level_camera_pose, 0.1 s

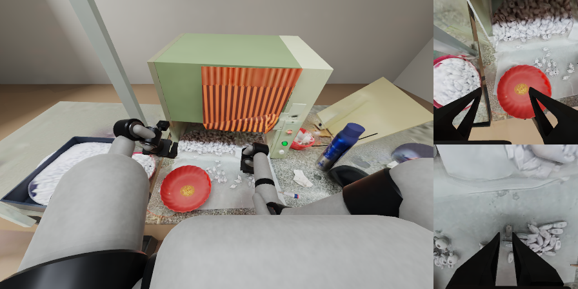R 173 673 445, 3 98 21, 99 0 -15, 22. L -222 481 417, 7 90 42, 99 0 -17, 89. Base. Camera 698, 0 72 70, 100 0 0
R543668361503598521599500485022 L444620354507590542599500483089 B500500500

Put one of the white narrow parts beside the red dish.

R545670361506598521599498485023 L444620354508590542599500483090
